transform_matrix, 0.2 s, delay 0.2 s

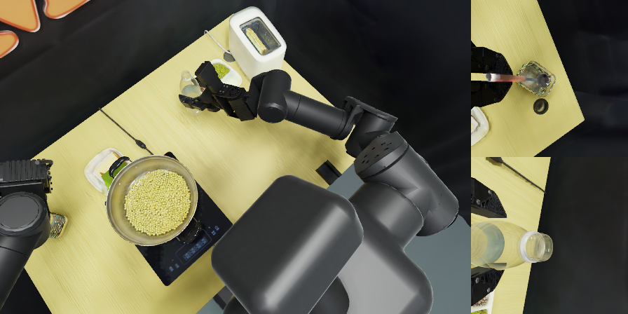R 580 -170 172, 82 22 -53, 26 -97 0, 63. L 529 365 265, 23 45 -87, 89 -45 0, 11. Camera 122 33 984, 22 -19 -96, -66 -75 0
right matrix: 0.510 0.255 0.822 0.580 0.137 -0.967 0.215 -0.170 0.849 0.002 -0.528 0.172; gripper: 0.063
left matrix: 0.393 0.891 0.226 0.529 0.772 -0.453 0.445 0.365 0.499 -0.001 -0.867 0.265; gripper: 0.011

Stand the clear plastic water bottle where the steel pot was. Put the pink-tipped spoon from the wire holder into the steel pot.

right matrix: 0.510 0.262 0.819 0.570 0.141 -0.965 0.221 -0.171 0.848 0.003 -0.529 0.171; gripper: 0.052
left matrix: 0.450 0.841 0.300 0.522 0.728 -0.540 0.423 0.358 0.518 0.028 -0.855 0.265; gripper: 0.000
